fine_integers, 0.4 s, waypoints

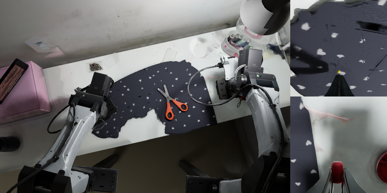R 358 -227 67, 14 6 -99, 28 -96 -2, 14. L 233 192 38, -3 0 -100, 64 -77 -2, 1. Camera 175 37 910, 15 1 -99, 8 -100 0
35819,-22710,6651,-30625,-4345,-2242,1366,23290,19221,3771,-29493,-10576,395,85

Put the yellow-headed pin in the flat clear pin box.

35164,-28310,7489,-30999,-2501,-2915,1050,23630,19180,4338,-29526,-10589,154,0
